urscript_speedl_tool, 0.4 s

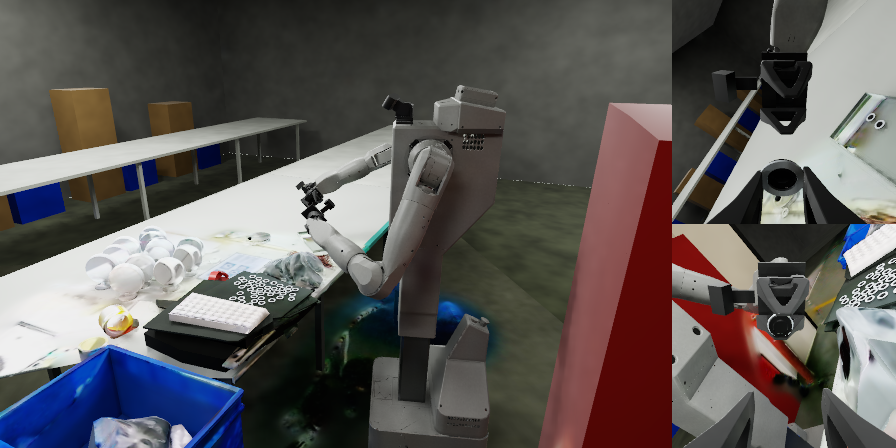R -110 637 2018, 10 5 -99, -77 63 -4, 41. L -103 631 1907, -8 0 100, 64 76 5, 24. Base. Head -8 60. Camera 911, 0 34 94, 100 0 0

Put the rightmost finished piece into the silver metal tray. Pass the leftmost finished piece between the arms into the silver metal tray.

speedl(in_tool([0.004, -0.002, 0.095, 0.02, 0.07, 0.04]), a=5) # right
rq_move(134) # right
speedl(in_tool([0.000, 0.000, 0.000, 0.00, 0.00, 0.00]), a=5) # left
rq_move(202) # left
set_base([0.000, 0.000, 0.000])
set_head([0.00, 0.00])
